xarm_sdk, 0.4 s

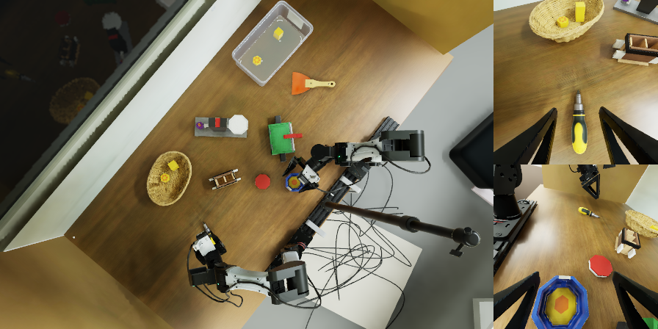R 178 34 97, 14 91 -39, 98 -8 18, 92. L 305 415 104, 65 -24 -72, -35 -94 0, 54. Camera 314 157 1424, 4 -5 -100, -77 -64 0
right.set_servo_cartesian([178.5, 34.1, 97.1, 155.1, -64.8, 108.3])
right.set_gripper_position(841)
left.set_servo_cartesian([304.6, 415.2, 104.2, 179.8, -43.7, -20.1])
left.set_gripper_position(494)

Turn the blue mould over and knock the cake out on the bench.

right.set_servo_cartesian([174.5, 29.5, 85.3, 157.7, -67.3, 106.2])
right.set_gripper_position(850)
left.set_servo_cartesian([304.7, 415.3, 104.3, 179.9, -43.8, -20.2])
left.set_gripper_position(500)
